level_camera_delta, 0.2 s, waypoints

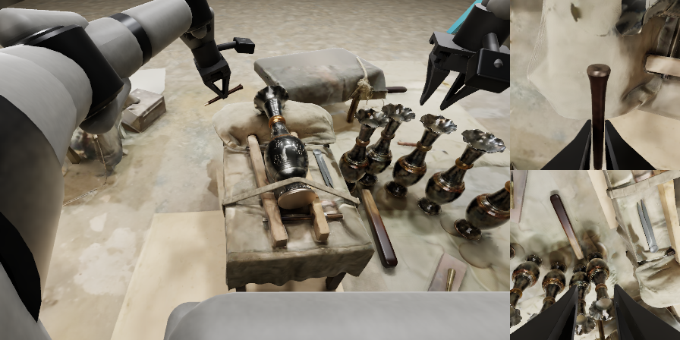R 305 222 383, -9 100 4, -94 -10 34, 30. L -82 326 598, 26 96 10, 34 1 -94, 11. Base. Camera 732, 0 71 70, 100 0 0

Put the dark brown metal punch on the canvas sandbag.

R500500500 L520510520501485494489 B500500500
